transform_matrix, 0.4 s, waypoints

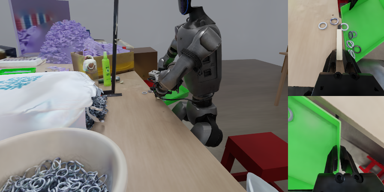R 64 -396 -19, 26 18 -95, 60 -80 2, 5. L 106 -178 13, 5 -71 -70, -100 -4 -3, 14. Camera 328 817 406, -14 -92 -36, -99 15 0
right matrix: 0.754 0.602 0.262 0.064 0.576 -0.798 0.177 -0.396 0.316 0.018 -0.949 -0.019; gripper: 0.005
left matrix: 0.004 -0.999 0.050 0.106 -0.699 -0.038 -0.714 -0.178 0.715 -0.032 -0.698 0.013; gripper: 0.014

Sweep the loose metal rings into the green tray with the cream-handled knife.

right matrix: 0.755 0.601 0.263 0.064 0.574 -0.799 0.179 -0.396 0.317 0.016 -0.948 -0.019; gripper: 0.000
left matrix: 0.023 -0.999 0.034 0.158 -0.669 -0.040 -0.742 -0.198 0.743 -0.006 -0.670 0.028; gripper: 0.000
